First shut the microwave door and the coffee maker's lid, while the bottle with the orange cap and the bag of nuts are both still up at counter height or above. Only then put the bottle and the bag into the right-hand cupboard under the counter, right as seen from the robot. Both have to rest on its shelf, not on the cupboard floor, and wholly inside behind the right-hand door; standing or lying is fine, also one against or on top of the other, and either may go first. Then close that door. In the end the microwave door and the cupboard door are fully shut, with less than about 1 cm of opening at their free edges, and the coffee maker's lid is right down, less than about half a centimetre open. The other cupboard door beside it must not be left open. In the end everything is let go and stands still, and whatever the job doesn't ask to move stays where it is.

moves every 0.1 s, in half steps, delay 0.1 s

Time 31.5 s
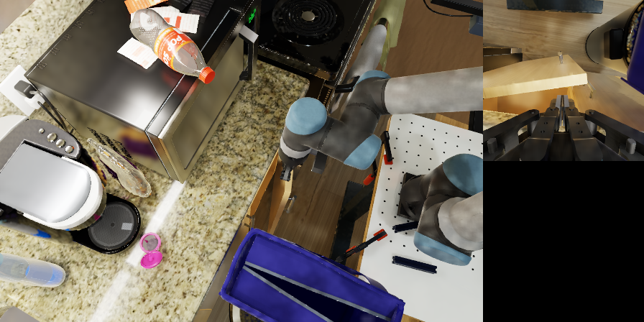C565 R528714342500600500466500406001

R502504500
hold
hold
hold
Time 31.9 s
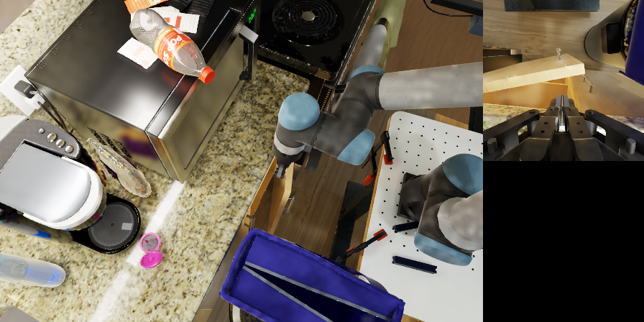C565 R529714342500600499465499406001

hold
R500514498
R500526500
R500534500
R502536500501500496499
R502536498
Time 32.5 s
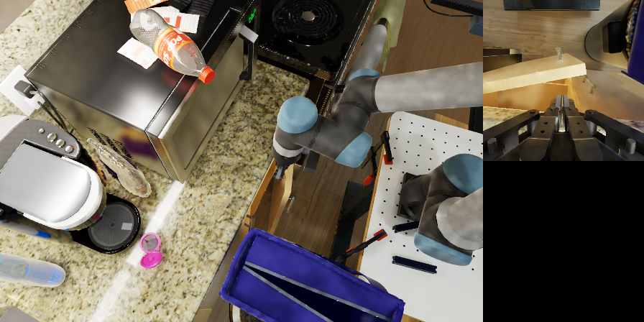C565 R528719342500600499465500406001

R502532498
R500530500
R500532500
R502536498498500498499
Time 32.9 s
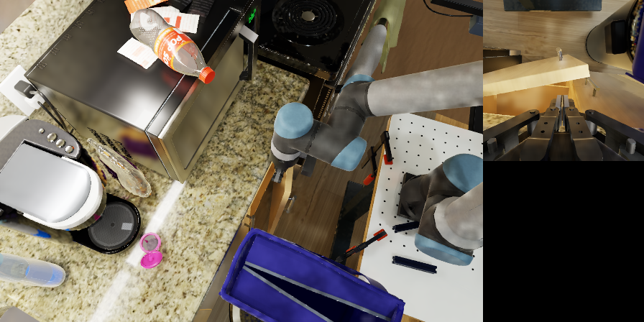C565 R528724342501600500465500406001

R502536498
R502536498
R502538498498500498499
R502532498
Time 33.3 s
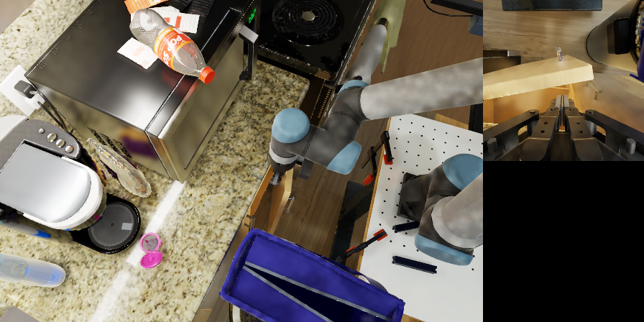C565 R528730342502600499465500406001

R506532499
R508530499
R512536498
R508524499
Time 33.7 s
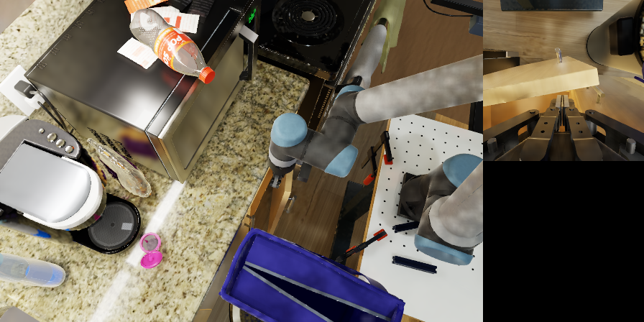C565 R528735342503600499465500406001

R511514498499500496499
R511504498497500493499
R512504498497500493499
R510502500
